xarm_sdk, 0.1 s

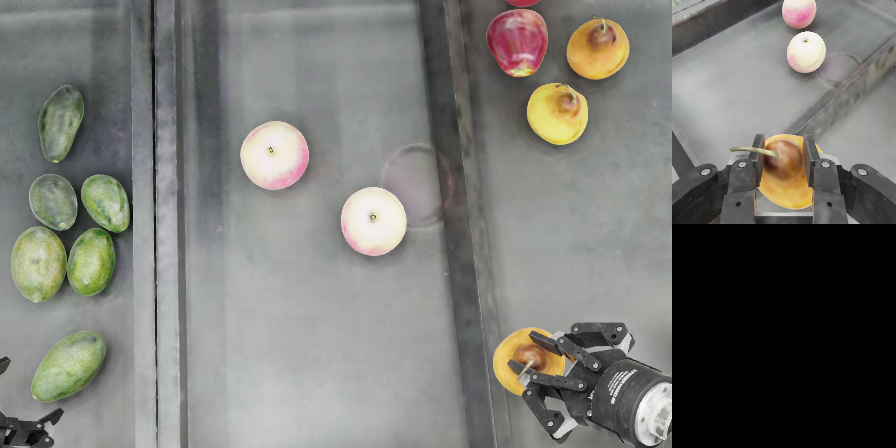R 295 -141 165, 44 58 -68, 79 -61 -1, 35. L 262 399 110, 49 -42 -76, 65 76 0, 80. Camera 110 63 1274, 28 0 -96, 1 -100 0
right.set_servo_cartesian([295.0, -140.9, 165.0, -179.2, -46.9, 51.5])
right.set_gripper_position(338)
left.set_servo_cartesian([261.5, 398.8, 110.3, -179.9, 40.2, 139.2])
left.set_gripper_position(775)

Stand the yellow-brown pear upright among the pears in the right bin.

right.set_servo_cartesian([297.2, -167.9, 159.1, -179.6, -46.6, 51.3])
right.set_gripper_position(0)
left.set_servo_cartesian([261.5, 398.7, 110.3, -179.9, 40.1, 139.2])
left.set_gripper_position(781)
